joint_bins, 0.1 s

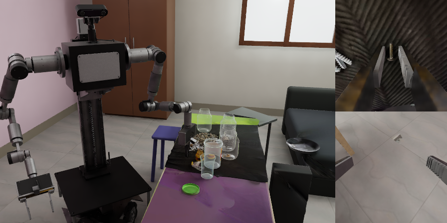R joints 72 -70 -96 -75 24 5 -3, 393 -394 -48, 77 2 -64, 1 -100 -1, 92. L joints -81 -99 84 -114 9 103 -24, 344 440 13, 1 0 -100, 55 -84 0, 17. Torso joints 511. Base. Camera 1653 -445 860, -82 47 -34, 50 87 0

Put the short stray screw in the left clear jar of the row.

128 128 128 128 128 128 128 255 128 128 128 128 128 128 128 38 128 128 128 128
